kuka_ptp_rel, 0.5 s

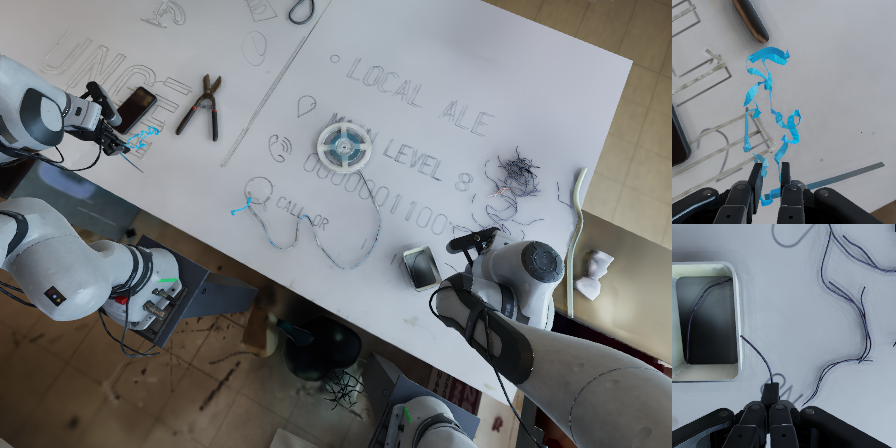R joints -18 0 30 -159 -1 159 -32, 374 -344 79, 0 -1 -100, 69 -72 0, 3. L joints -19 -9 69 -162 7 159 71, 271 678 91, 8 -6 -99, -48 -88 1, 19. Camera 169 -73 943, 21 11 -97, 46 -89 0

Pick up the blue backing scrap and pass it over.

R: PTP_REL {A1 4.70, A2 3.02, A3 3.71, A4 1.75, A5 -5.05, A6 0.62, A7 11.01}
R: GRIP(0.2)
L: PTP_REL {A1 2.81, A2 -3.23, A3 -12.12, A4 -3.65, A5 5.80, A6 0.68, A7 -15.03}
L: GRIP(0.0)
